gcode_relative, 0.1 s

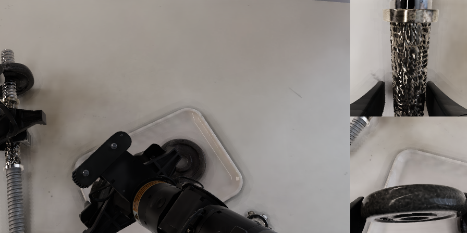R 267 91 101, 39 53 -76, 81 -59 0, 94. L 353 311 20, 10 -3 -99, 30 -95 6, 41. Camera 92 -18 647, 48 5 -88, 11 -99 0

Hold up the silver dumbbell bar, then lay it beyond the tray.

T1 G91 G1 X0.0 Y0.0 Z0.0 A0.0 B0.0 C0.0 S70.0
T2 G91 G1 X8.5 Y1.9 Z1.7 A0.1 B-0.4 C0.0 S41.6
